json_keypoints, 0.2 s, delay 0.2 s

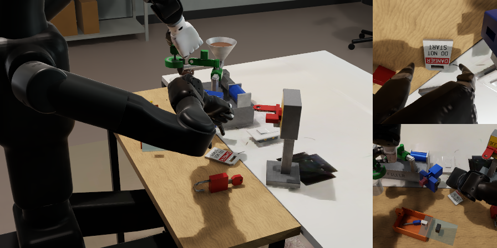R 479 -74 58, 16 -30 -94, 82 57 -4, 74, tips 16 72 173, 16 158 188, 6 91 124, -9 97 116, -31 110 118. L 483 229 235, 8 88 -47, 56 -43 -71, 32, tips -12 94 163, -12 149 170, -3 111 116, 11 112 111, 34 113 109. Camera -107 -1126 768, 37 79 -48, 91 -42 0
{"right": {"points": [459.7, -38.3, 170.8, 440.2, -100.8, 59.7, 517.7, -46.9, 56.0], "thumb": [16.4, 71.5, 173.2], "index": [16.5, 157.8, 187.9], "middle": [6.2, 91.4, 123.9], "ring": [-8.5, 96.8, 116.2], "little": [-30.5, 110.4, 118.3]}, "left": {"points": [473.5, 123.8, 291.9, 497.5, 218.0, 216.9, 468.5, 240.3, 253.5], "thumb": [-12.1, 94.0, 163.2], "index": [-12.2, 148.6, 169.8], "middle": [-3.3, 110.5, 115.8], "ring": [10.9, 112.0, 110.9], "little": [34.5, 113.5, 109.3]}}

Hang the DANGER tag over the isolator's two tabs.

{"right": {"points": [462.3, -31.1, 158.8, 439.1, -94.8, 48.0, 522.0, -40.5, 43.9], "thumb": [16.3, 72.1, 173.1], "index": [16.4, 157.1, 188.0]}, "left": {"points": [473.5, 124.0, 291.9, 488.6, 225.0, 228.2, 477.4, 233.6, 242.3], "index": [-12.2, 148.3, 169.8]}}
